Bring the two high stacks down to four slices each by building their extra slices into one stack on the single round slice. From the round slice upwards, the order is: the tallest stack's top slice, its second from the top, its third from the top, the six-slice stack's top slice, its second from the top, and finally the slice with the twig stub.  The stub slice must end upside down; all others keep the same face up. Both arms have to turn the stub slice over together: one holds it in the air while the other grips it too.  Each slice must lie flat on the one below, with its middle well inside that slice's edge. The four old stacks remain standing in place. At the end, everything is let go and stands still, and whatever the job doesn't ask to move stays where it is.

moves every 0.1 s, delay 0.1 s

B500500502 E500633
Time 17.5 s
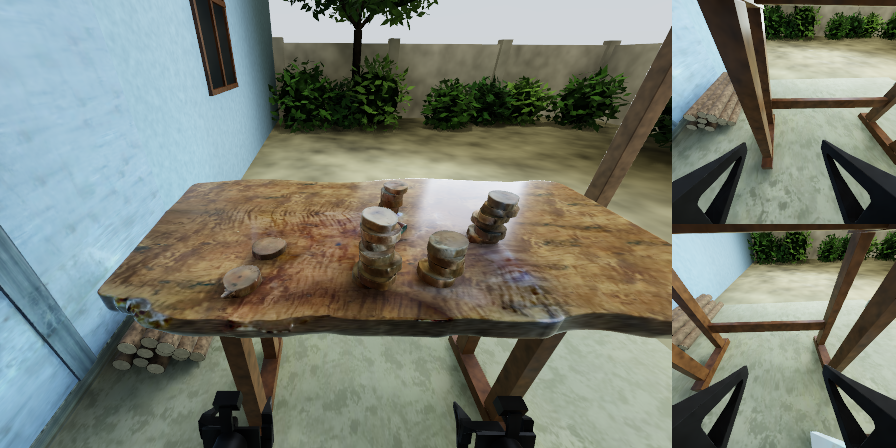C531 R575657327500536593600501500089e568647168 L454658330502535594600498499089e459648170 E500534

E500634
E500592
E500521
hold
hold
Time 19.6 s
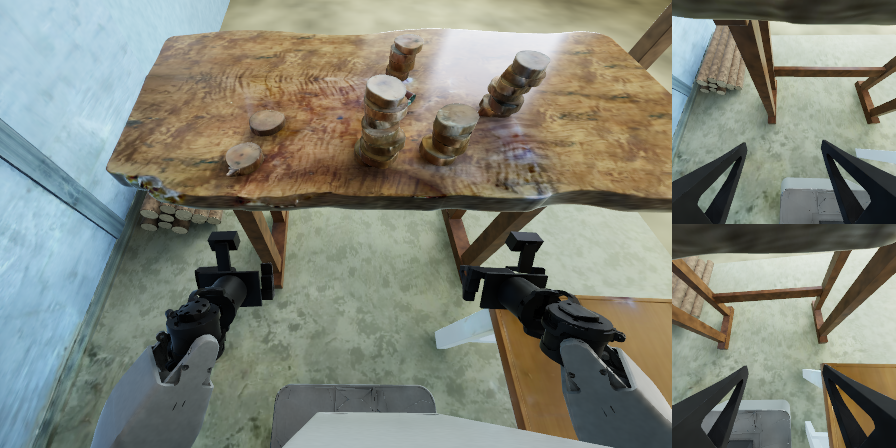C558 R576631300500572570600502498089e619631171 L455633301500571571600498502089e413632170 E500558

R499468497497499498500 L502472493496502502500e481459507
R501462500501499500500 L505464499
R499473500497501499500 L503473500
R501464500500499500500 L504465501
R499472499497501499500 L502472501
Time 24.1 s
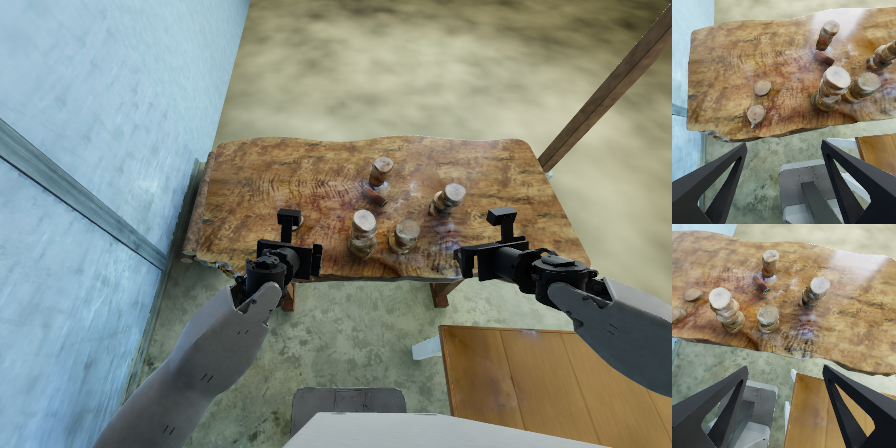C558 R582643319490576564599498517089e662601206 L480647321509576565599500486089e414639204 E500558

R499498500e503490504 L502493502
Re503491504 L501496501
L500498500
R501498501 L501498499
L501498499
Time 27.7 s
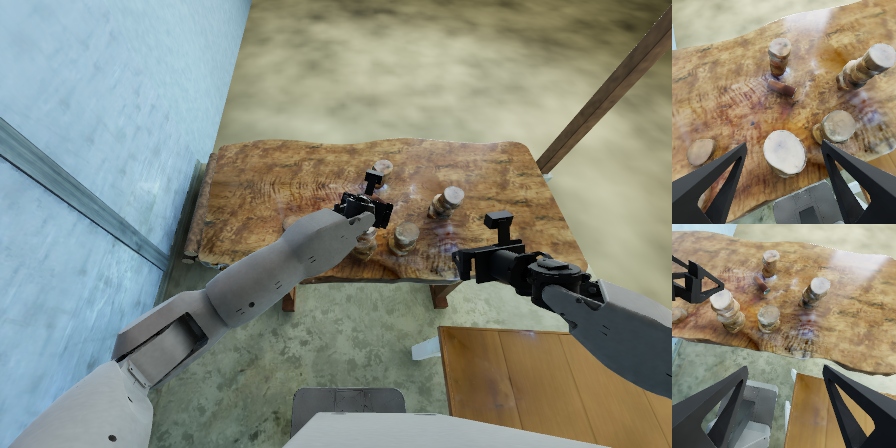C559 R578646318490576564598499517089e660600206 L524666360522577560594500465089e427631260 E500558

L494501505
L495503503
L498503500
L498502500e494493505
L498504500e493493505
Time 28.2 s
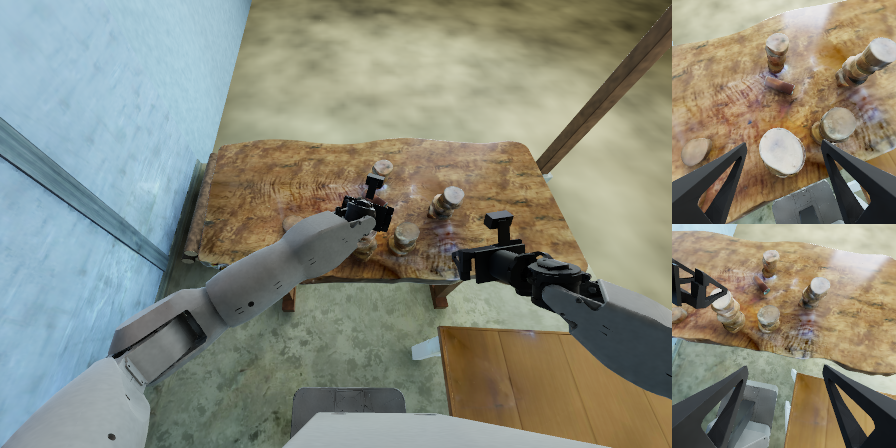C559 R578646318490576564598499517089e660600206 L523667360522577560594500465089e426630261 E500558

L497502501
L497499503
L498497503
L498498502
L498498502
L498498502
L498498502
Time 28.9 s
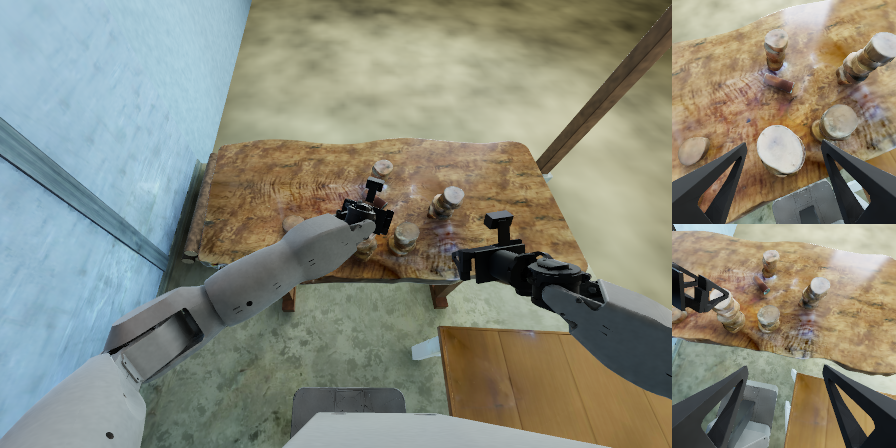C559 R578646318490576564598499517089e660600206 L523669359522577560594500465089e424629262 E500558

L499498501
hold
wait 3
L500507501
L499514502
L498511502
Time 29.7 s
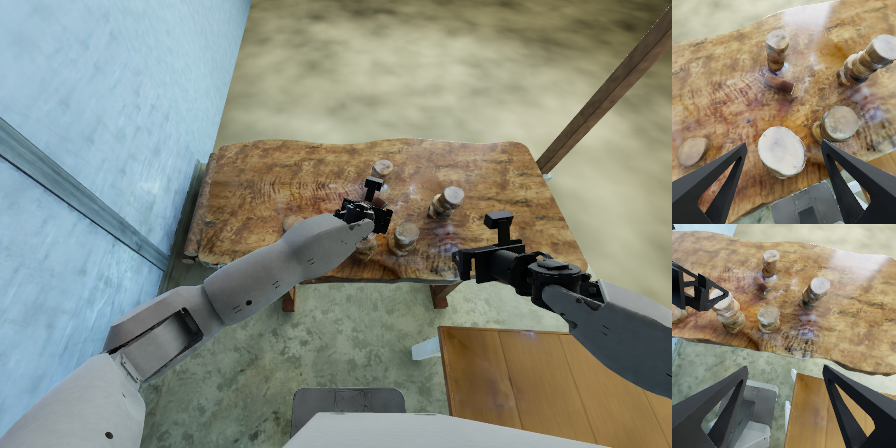C559 R578646318490576564598499517089e660600206 L523669360523577560594499466089e424629262 E500558

L499511500500501501500
L501511499
L500509499
L500508499
L501508498
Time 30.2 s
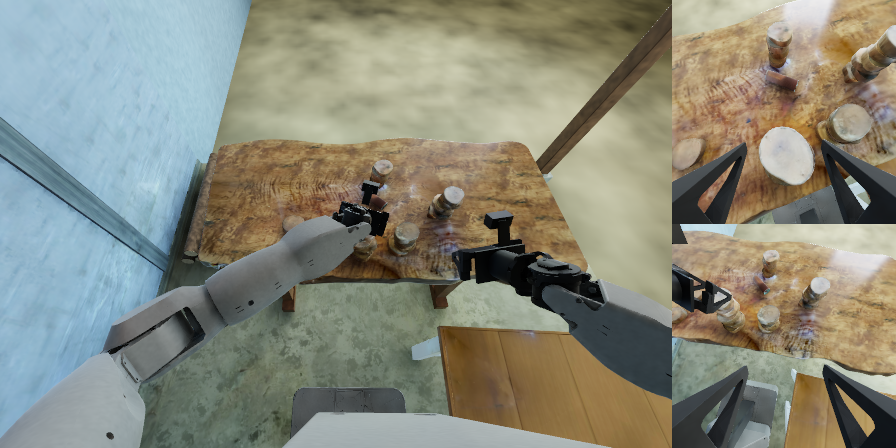C559 R578646318490576564598499517089e660600206 L522675362522577560594499466089e424629262 E500558

L500509497
L501508496
L501509496
L501508496
L501507497
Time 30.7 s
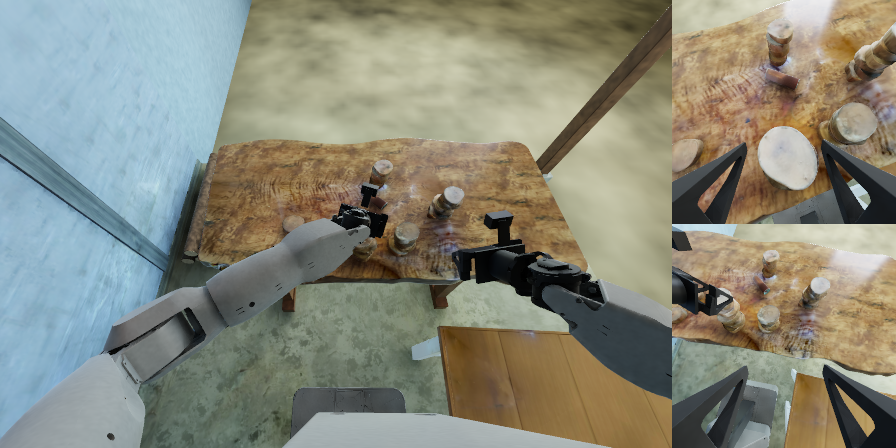C559 R578646318490576564598499517089e660600206 L521678361522576561594500466089e424629261 E500558

L501504498
L501503498
L502501497
L502502497
L502502497
L502501497
hold
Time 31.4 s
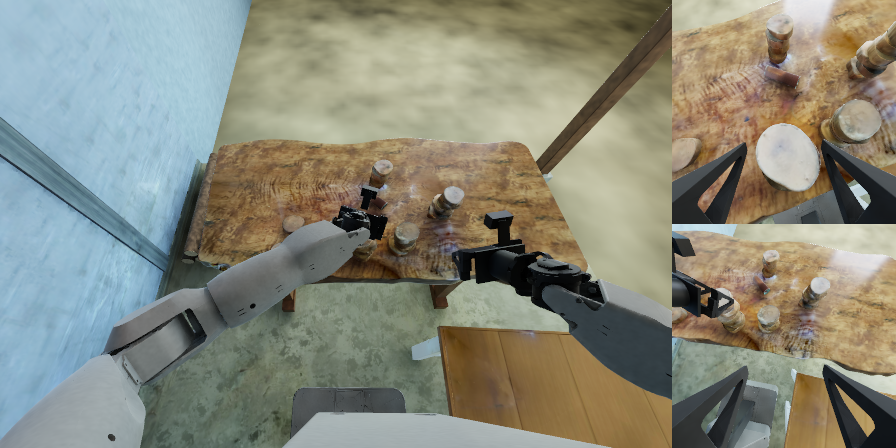C559 R578646318490576564598499517089e660600206 L521679361522577560594500466089e424629261 E500558

hold
hold
L500499500500500500460
L500499500500500500460
L500499500500500500460
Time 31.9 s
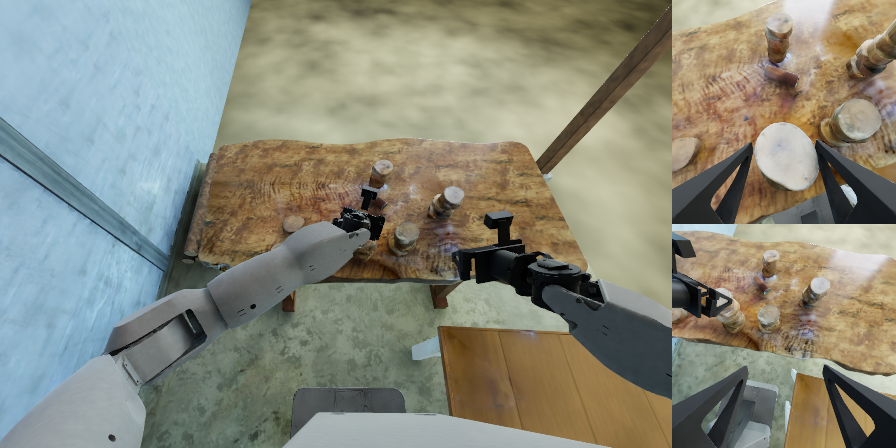C559 R578646318490576564598499517089e660600206 L521680361522577560594500466073e424629261 E500558

L500499500500500500460
L500499500500500500460
L500499500500500500460
L499486501
L498473501
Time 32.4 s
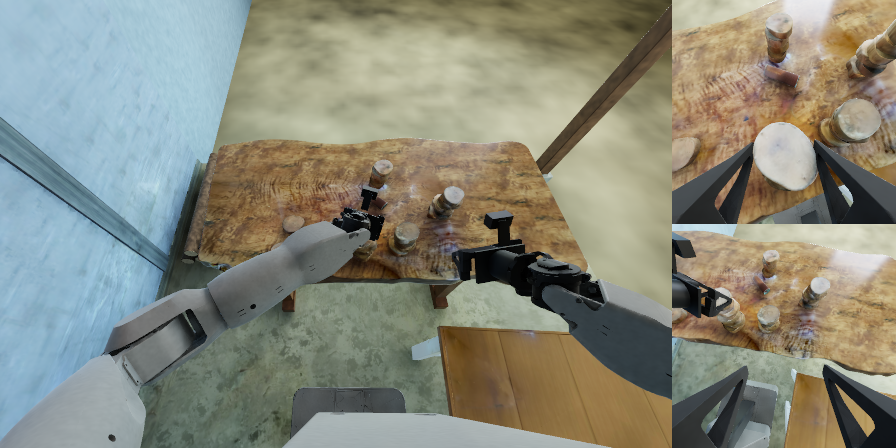C559 R578646318490576564598499517089e660600206 L521679360522577560594500466071e424629261 E500558

L485478505
L470487513
L456496517
L468498512
L473501511
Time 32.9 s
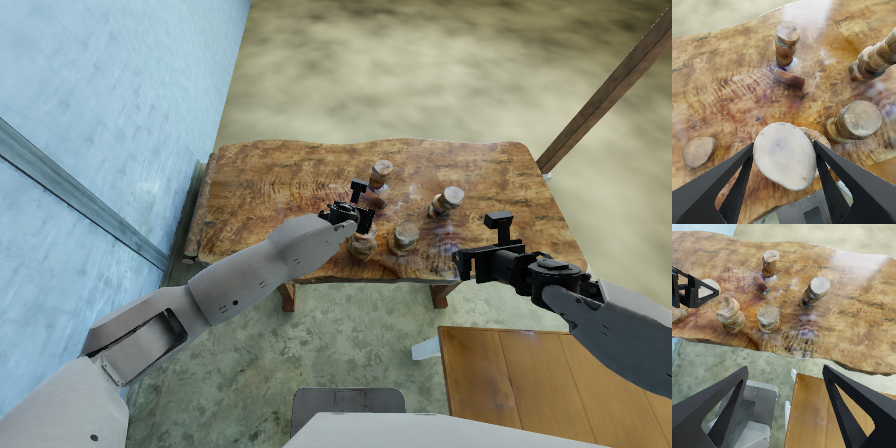C559 R578646318490576564598499517089e660600206 L514674362523577560594499465071e418626261 E500558

L472504511
L464506513
L468504513
L469505512
L470505513
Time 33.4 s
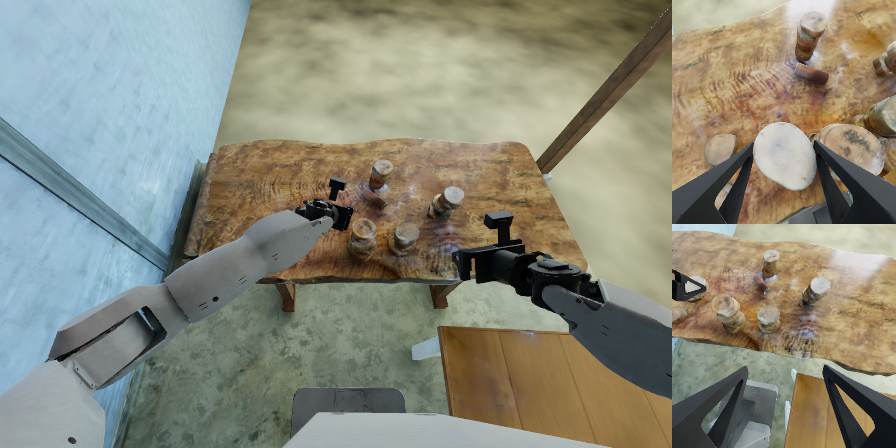C559 R578646318490576564598499517089e660600206 L499678367522578559594500465071e410622260 E500558

L465506514
L470504512
L469505512
L469507513
L465508514
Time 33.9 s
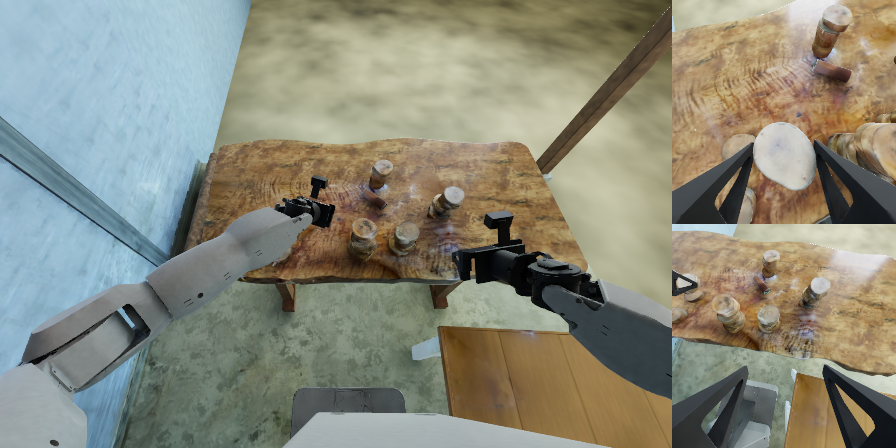C559 R578646318490576564598499517089e660600206 L487682372523577559594499465071e404619259 E500558

L472505511
L471507510
L472511511
L469514512
L475509509
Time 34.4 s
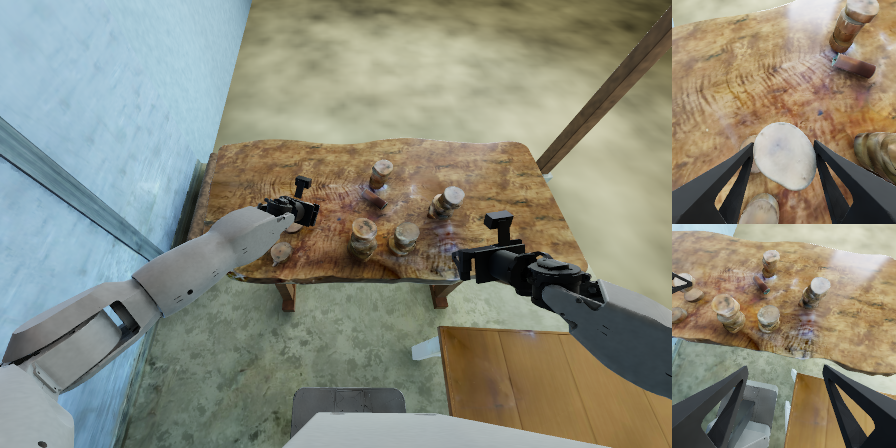C559 R578646318490576564598499517089e660600206 L475687376523577560594499465071e401617258 E500558

L477511508
L481515507
L482518506
L487513504
L494510503
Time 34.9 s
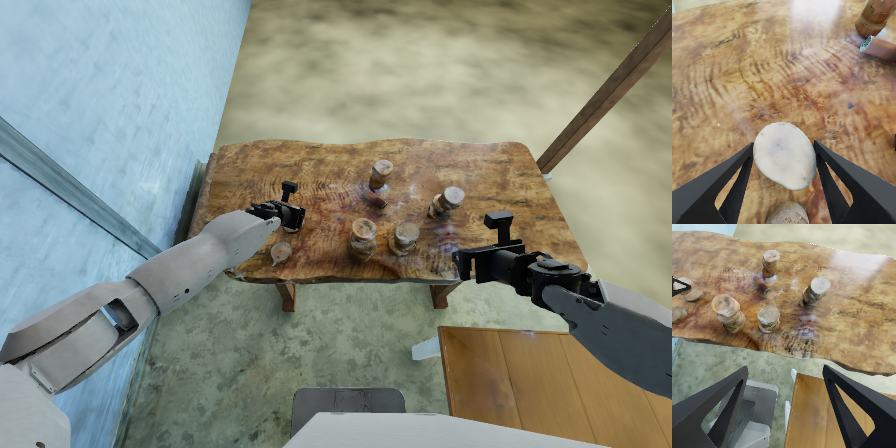C559 R578646318490576564598499517089e660600206 L464696378522577560594500466070e400616258 E500558

L499509502
L501510500
L500507500
L499506500
L499506499
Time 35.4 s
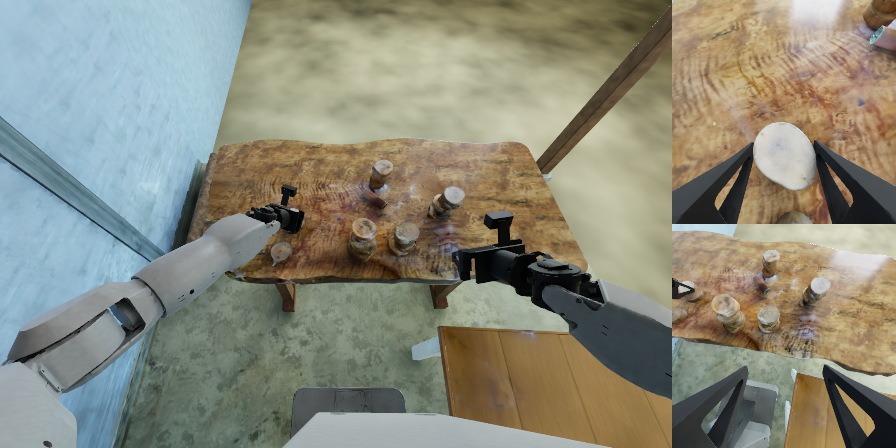C559 R578646318490576564598499517089e660600206 L462701379522577560594500466070e402617258 E500558

L500506499
L501504499
L500503499e504504497
L500502500e503504497
L500503498
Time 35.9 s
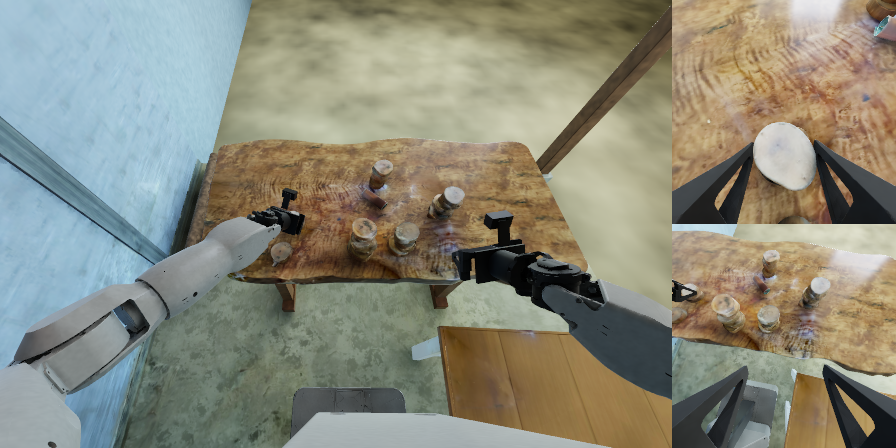C559 R578646318490576564598499517089e660600206 L462704378522577560594500465070e403618258 E500558

L500500500
hold
L500498501
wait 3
L500499501500500500520
L500499500500500500520
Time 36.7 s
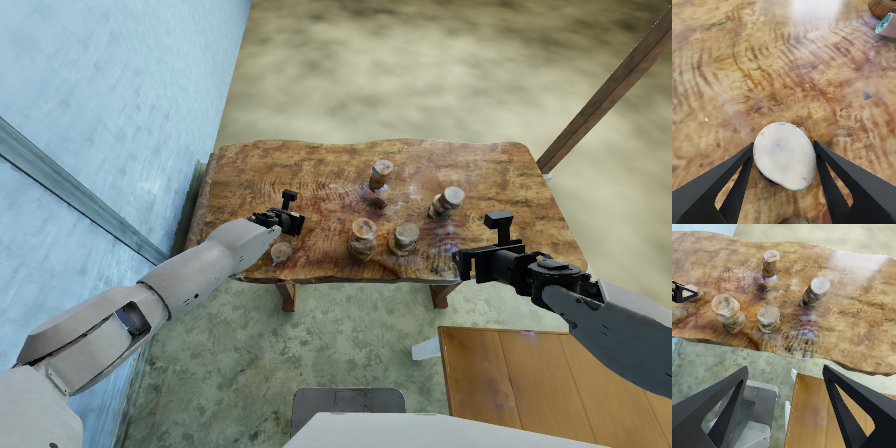C559 R578646318490576564598499517089e660600206 L462705378522577560594500465071e403619257 E500558

L500499500500500500518
hold
hold
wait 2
L500486500
L500473500
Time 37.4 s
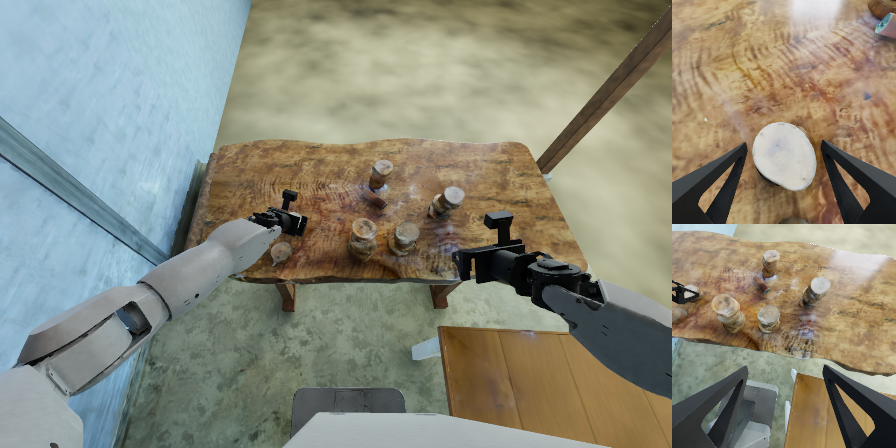C559 R578646318490576564598499517089e660600206 L463705378522577560594500465089e403619257 E500558

L517461497502495499500
L529458495503491500500
L541469489502493498500
L547483484500496497500e519518492
L541489484499496498500e521519492
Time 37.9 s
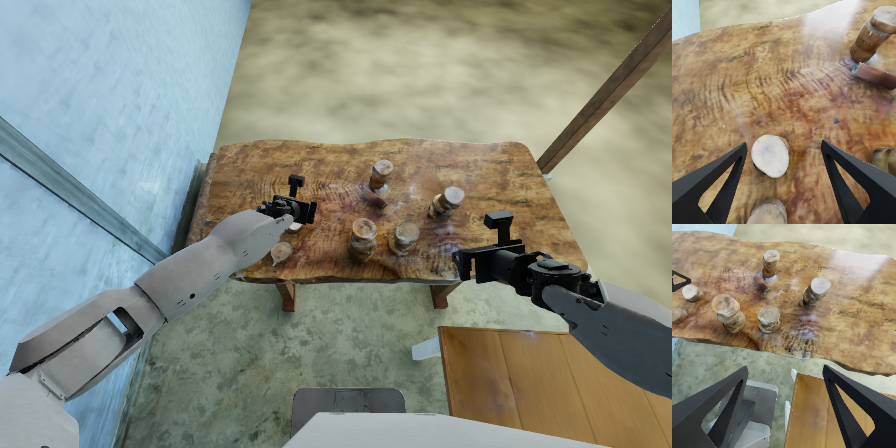C559 R578646318490576564598499517089e660600206 L472687378515574566597502476089e403620256 E500558

L525494488499497499500
L526490491500497499500
L527485494502494500500
L533483493502494499500
L532490491500498497500
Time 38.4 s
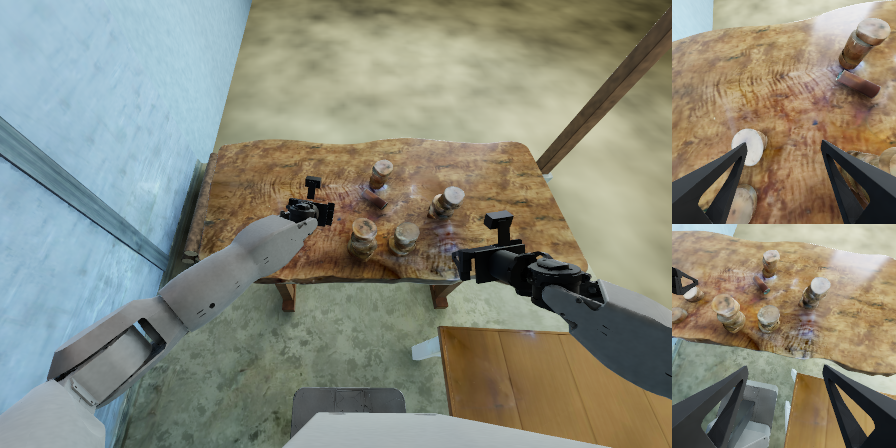C559 R578646318490576564598499517089e660600206 L484681374507573568599504486089e411627254 E500558

L530491491500498498500
L528488492501495500500e529517492
L535485490501494499500e537521490
L533491489500497498500
L535494487500498498500
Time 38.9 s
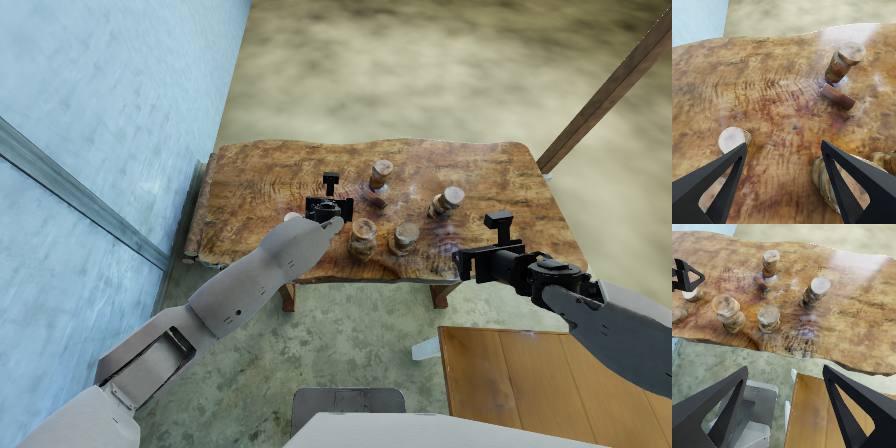C559 R578646318490576564598499517089e660600206 L498674371503571570600502494089e424634252 E500558

L530490490501495499500
L534487490501494499500e544518487
L529489493501497498500e540517484
L530494488500497498500e546519478
L529499486500496499500
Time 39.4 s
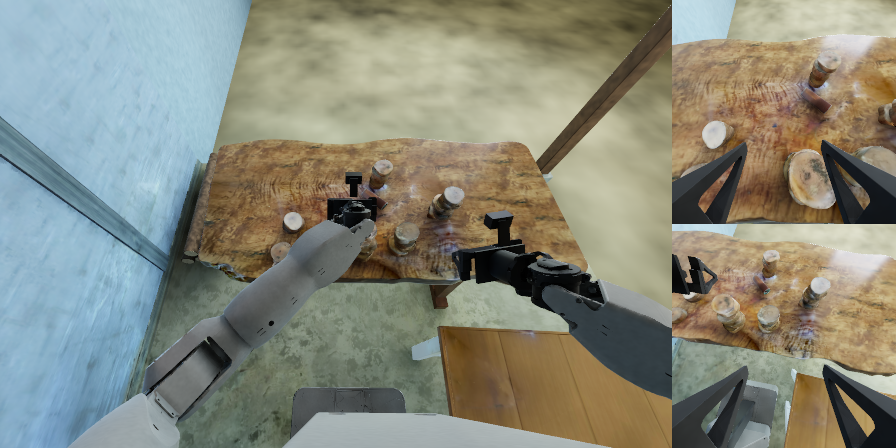C559 R578646318490576564598499517089e660600206 L511669367499570572600501501089e440641248 E500558

L528501485500496499500
L527501487e547511475
L518506489499498499500e536508478
L509509491499497499500
L507511492
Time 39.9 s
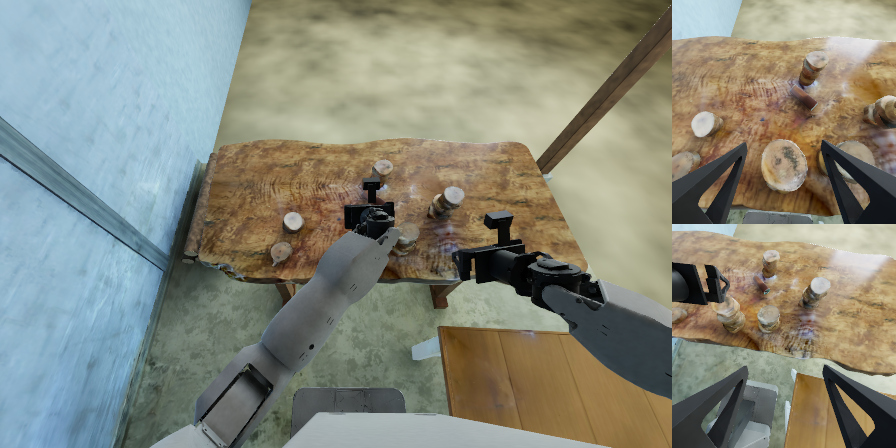C559 R578646318490576564598499517089e660600206 L522669362496569572600500506089e460647237 E500558

L502508495e519503484
L500506497e522503482
L504509493
L509511491
L502506496
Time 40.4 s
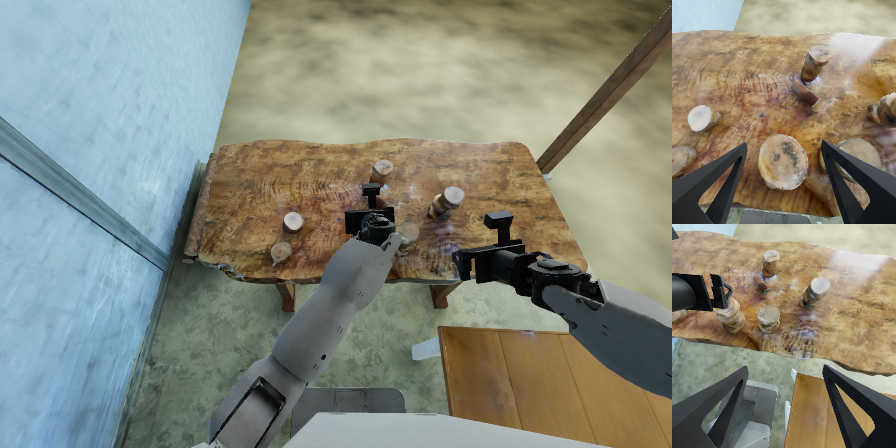C559 R578646318490576564598499517089e660600206 L522673361495569572600500507089e467648231 E500558

L499504498e514500489
L499504499e517501487
L501505495
L507503495
L502501498
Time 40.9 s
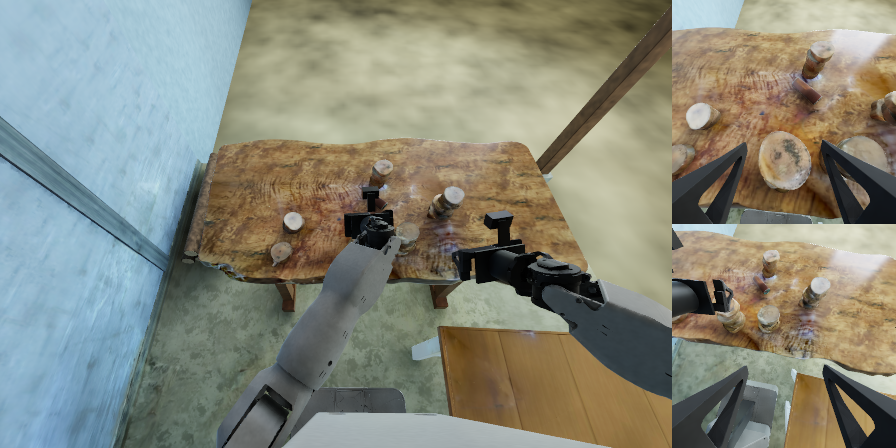C559 R578646318490576564598499517089e660600206 L521675360494569572600500508089e470649228 E500558

hold
hold
L500507499500499500500
L499513498
L499516497
L499514496e506500491
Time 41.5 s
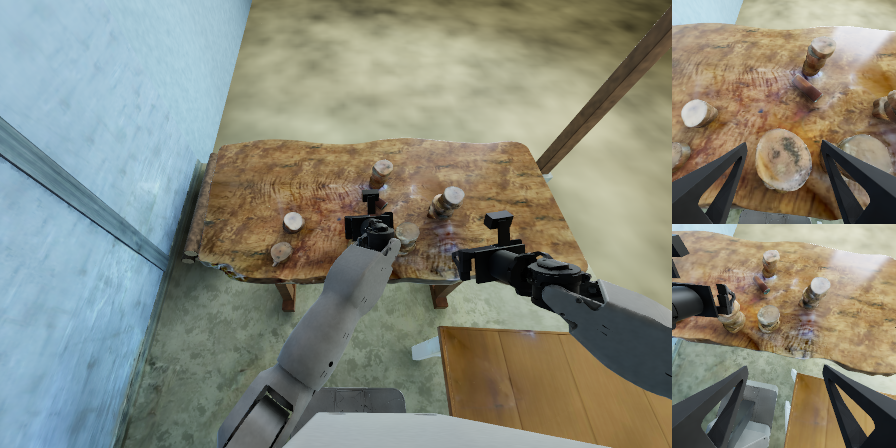C559 R578646318490576564598499517089e660600206 L522678360494570571600499509089e470649227 E500558

L499509498e508500492
L500508497
L501507498
L500505499
L499505499
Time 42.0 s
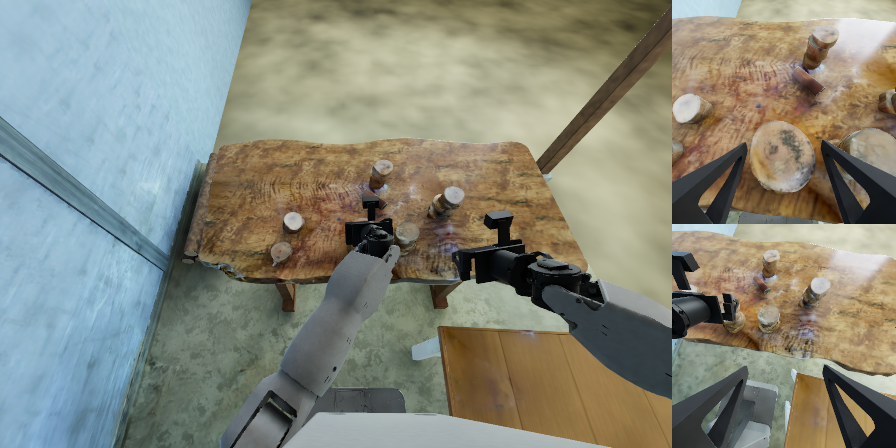C559 R578646318490576564598499517089e660600206 L522683358494570571600500508089e472649225 E500558

L499506499e505499495
L499505499e506499495
L500506497
L501502499
hold
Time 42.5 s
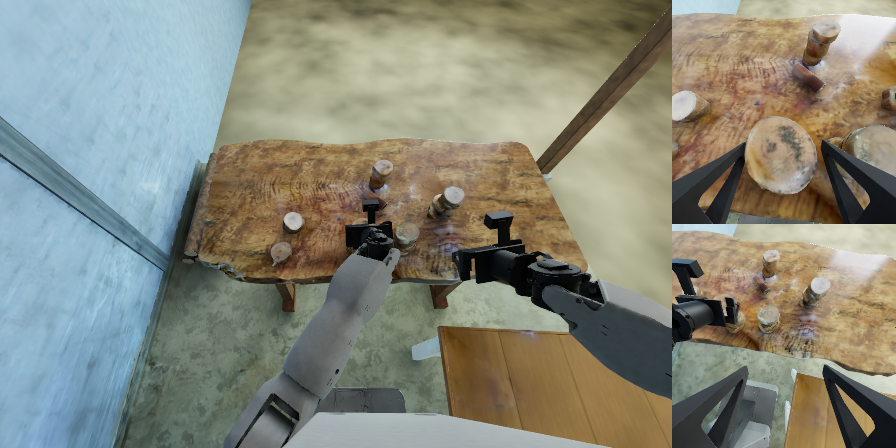C559 R578646318490576564598499517089e660600206 L522686358494570571600500508089e473649224 E500558

hold
hold
hold
L499499500500500501460
L499499500500500501460
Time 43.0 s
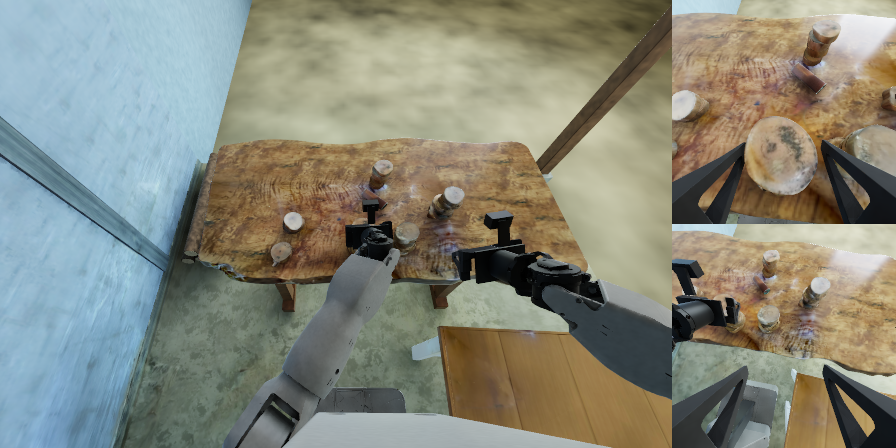C559 R578646318490576564598499517089e660600206 L522686358494570571600500508083e473649224 E500558

L500499500500500500460
L500499500500500500460
L500499500500500500460
L499486500
L498474500
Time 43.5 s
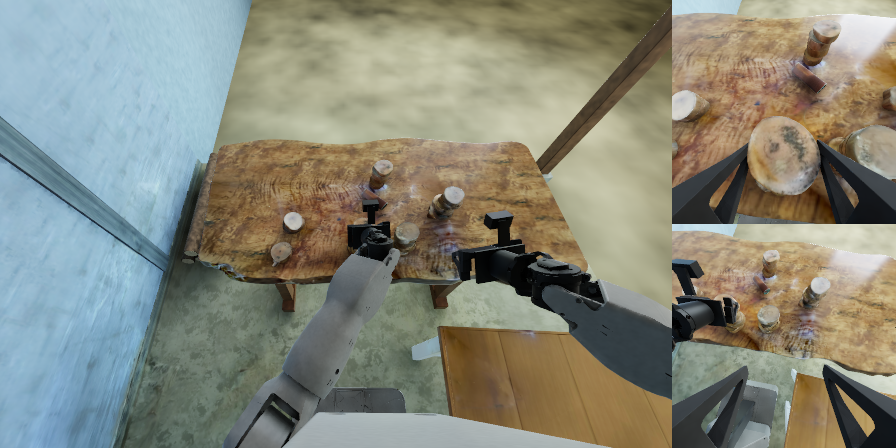C559 R578646318490576564598499517089e660600206 L522686358494570571600501508076e473649224 E500558

L486476506
L473485512
L465492514
L459499515
L463502514
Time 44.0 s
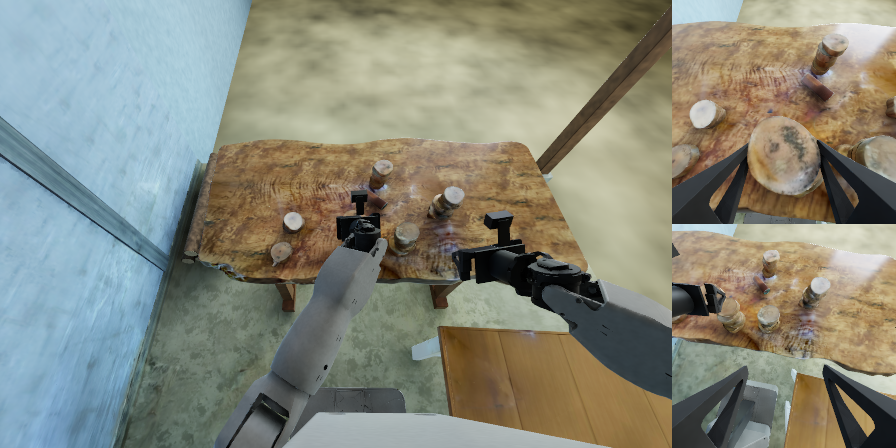C559 R578646318490576564598499517089e660600206 L512679361494570571600500508076e469650225 E500558

L465503513e482499505
L477501508e490499502
L476503508
L473506510
L466507514
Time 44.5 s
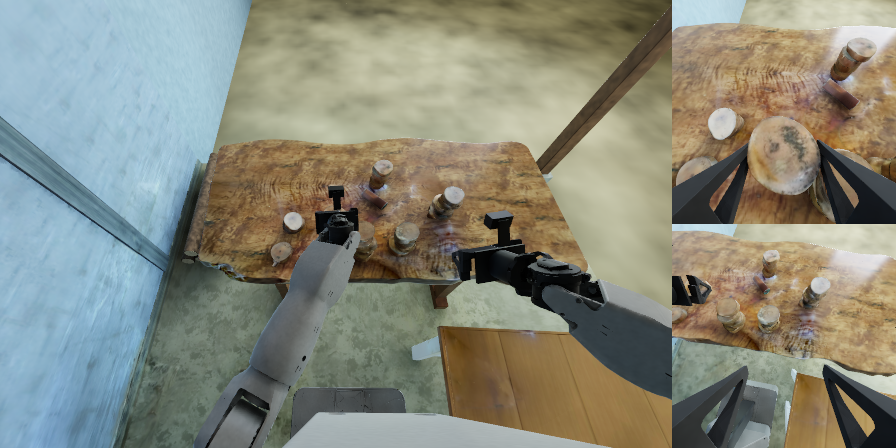C559 R578646318490576564598499517089e660600206 L499681366495570571600500508076e461650227 E500558

L472502511
L472501511
L473504511
L469506514
L475504509e478495508
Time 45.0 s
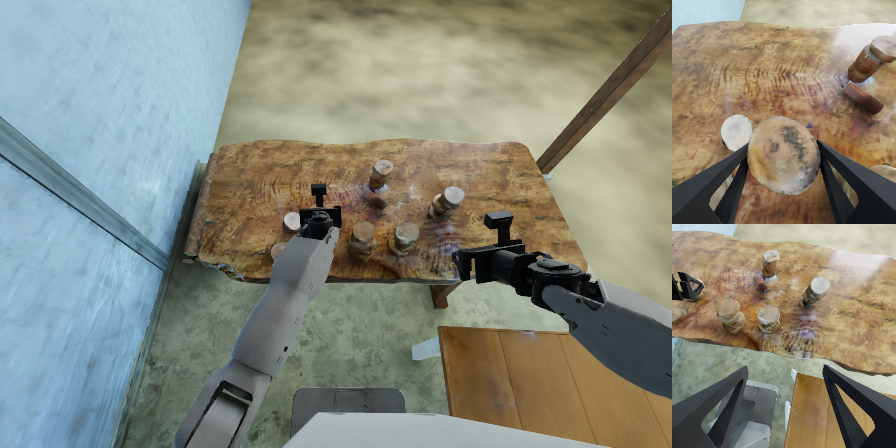C559 R578646318490576564598499517089e660600206 L486685371495570571600500507076e453649230 E500558

L472503510e476494508
L469504513
L466508514
L476505508
L480507507
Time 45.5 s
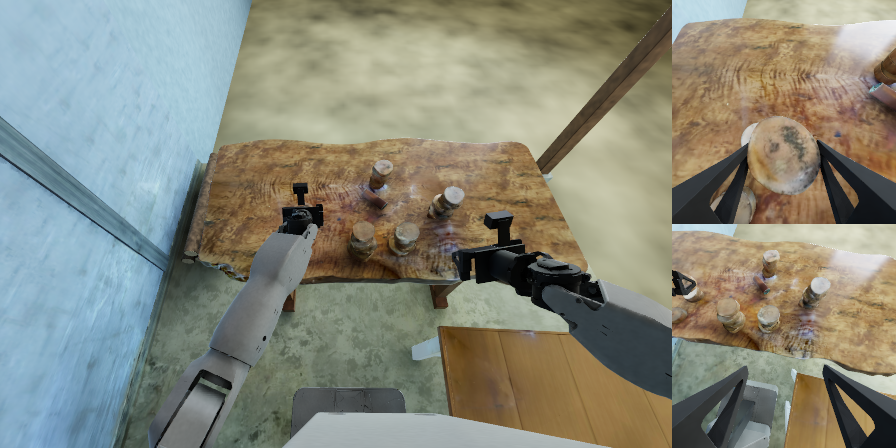C559 R578646318490576564598499517089e660600206 L473690375495570571600500507076e444647233 E500558

L481509507
L480510507
L482507505
L488507503
L494507502
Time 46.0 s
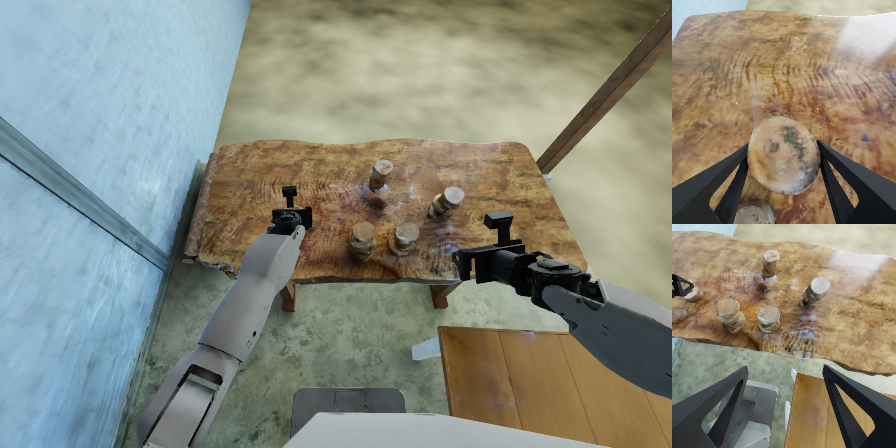C559 R578646318490576564598499517089e660600206 L464696377494571571600501508076e439646235 E500558

L497506502
L498504502
L499503501
L499502501
L500503501
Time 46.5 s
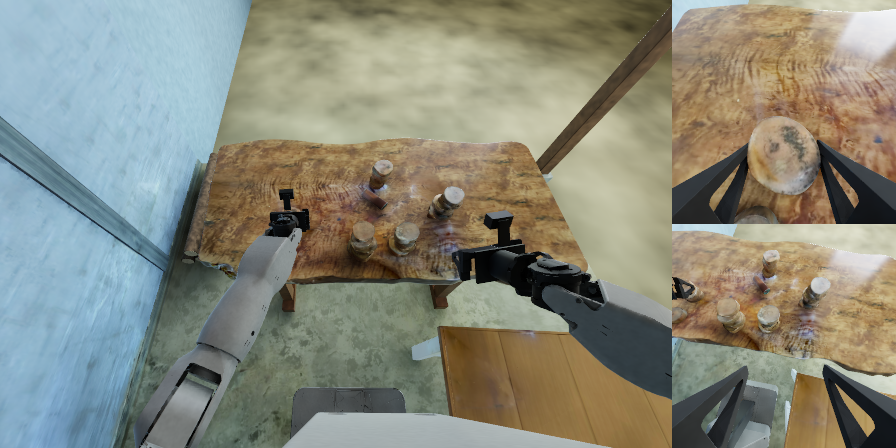C559 R578646318490576564598499517089e660600206 L461699378494570571600500509076e439645235 E500558

L500504500
L500503500
hold
hold
L501498501
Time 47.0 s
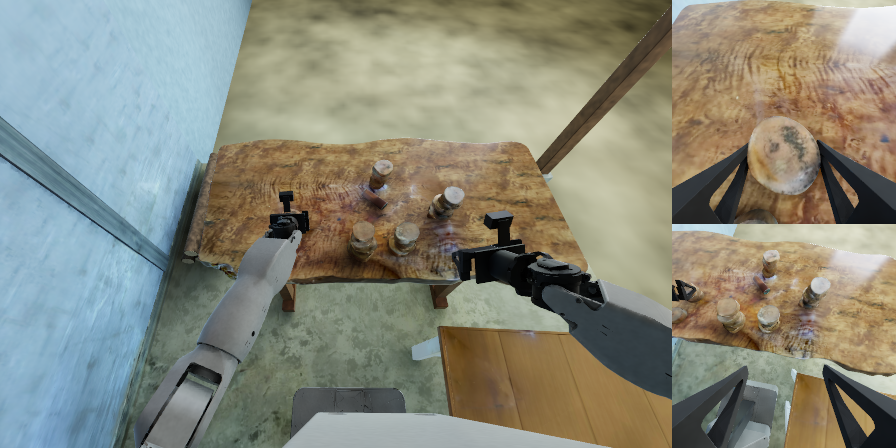C559 R578646318490576564598499517089e660600206 L461702377494570571600500509076e439645235 E500558

L501498501
L501498501
L500498501
L500498501
L500498501
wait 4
L500499500500500500514
L500499500500500500514
L500499500500500500513
hold
hold
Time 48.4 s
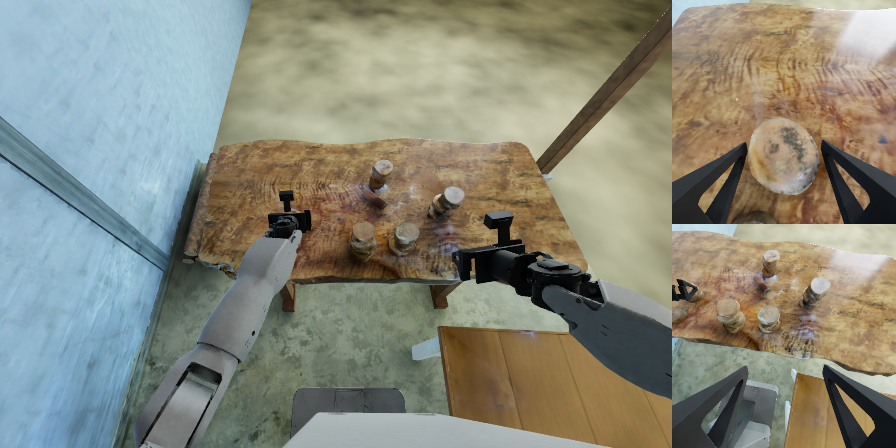C559 R578646318490576564598499517089e660600206 L461701378494570571600500509089e439645235 E500558

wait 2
L501487499
L501475499500501500500
L519466496500505500500
L532465492498508500500
L536473490498508500500
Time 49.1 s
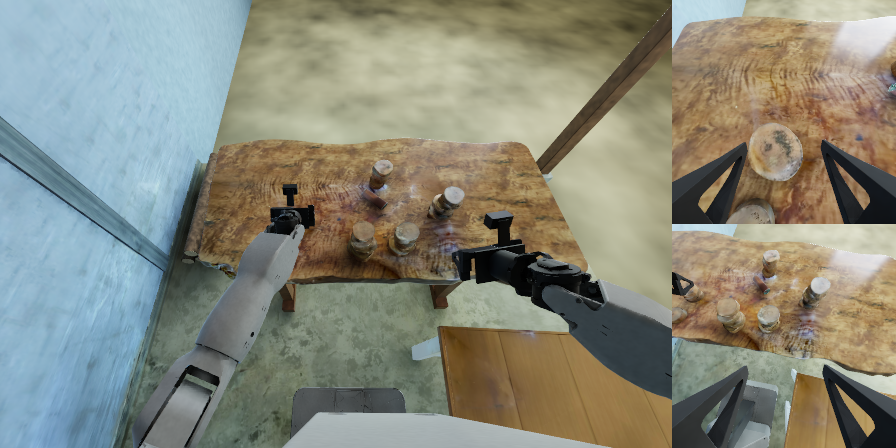C559 R578646318490576564598499517089e660600206 L465693378496570572600501505089e438645234 E500558

L537482490498508499500
L534486491497507500500
L520490495498504500500
L522489497499504499500e494496507
L528488495499505499500e494495509
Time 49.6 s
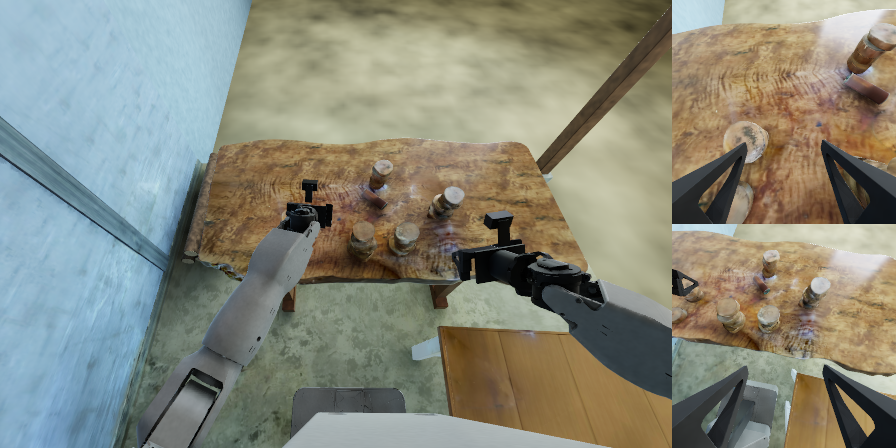C559 R578646318490576564598499517089e660600206 L481684373504572569600501493089e439646234 E500558

L532484494499507500500
L518488497500504501500
L520489497499504500500
L527488494498505500500e498495511
L536487492498506500500e498494513
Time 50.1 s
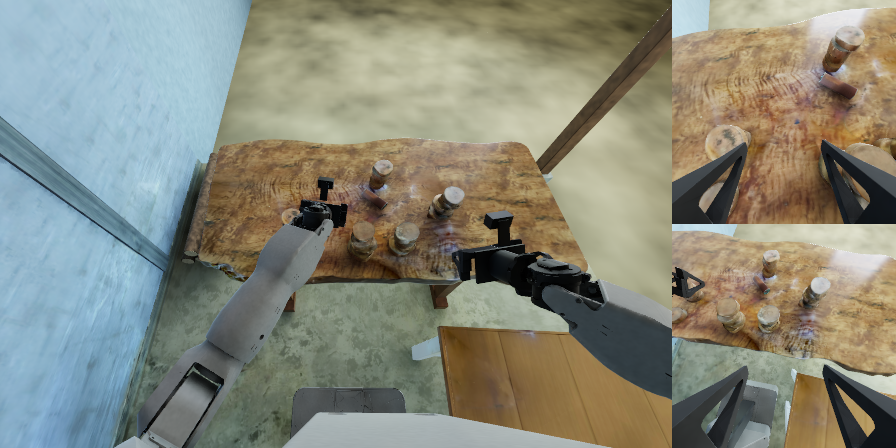C559 R578646318490576564598499517089e660600206 L492680371509573567599501485089e439645237 E500558

L523488497500505499500
L517489499500504500500
L523490495499505501500
L533489492498506501500e501494515
L526491494499504499500e494492515
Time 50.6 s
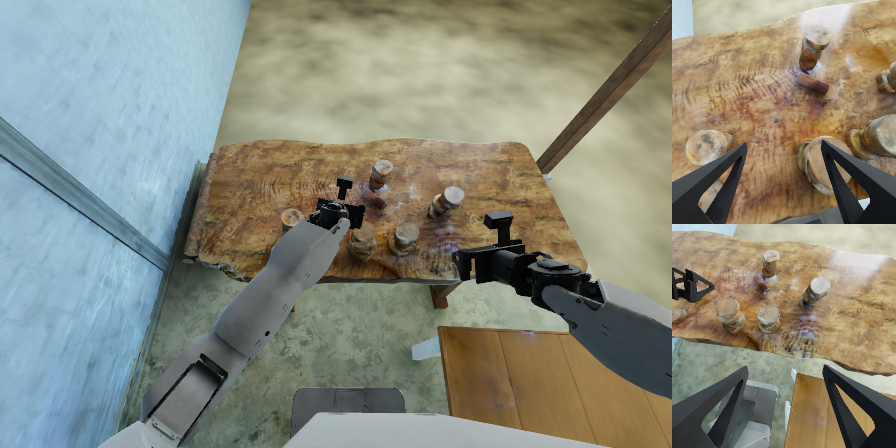C559 R578646318490576564598499517089e660600206 L507676367515575564597502475089e439643242 E500558

L521492496499504499500
L511495499500503501500
L516499495499504501500e495493512
L516500494499503500500e492492513
L509502496500502500500
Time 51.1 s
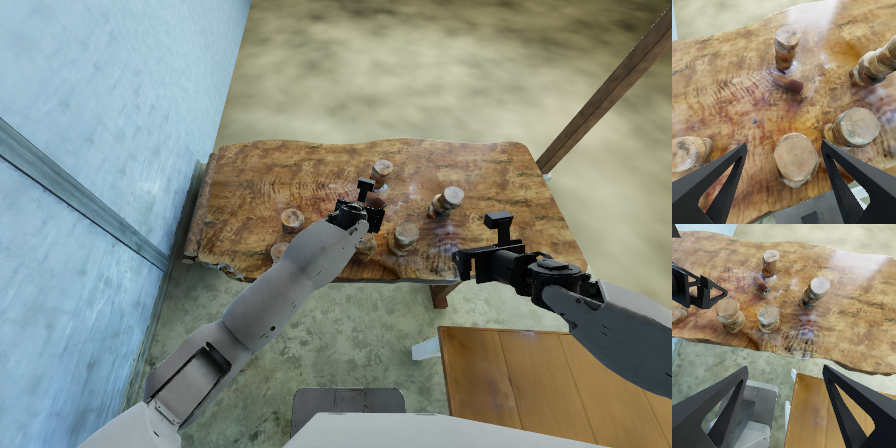C559 R578646318490576564598499517089e660600206 L520674362521577561594500467089e438641247 E500558

L498504501
L497508499500500501500
L499506498e487491510
L501506497e484490511
L496503501
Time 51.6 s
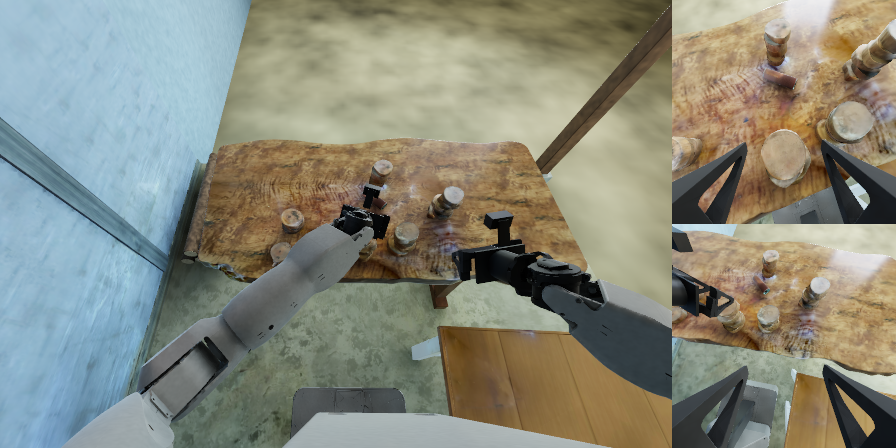C559 R578646318490576564598499517089e660600206 L522677360522576561594500466089e436640249 E500558

L492501506
L496503501
L498505499e491493506
L498502500e491493506
L496500502
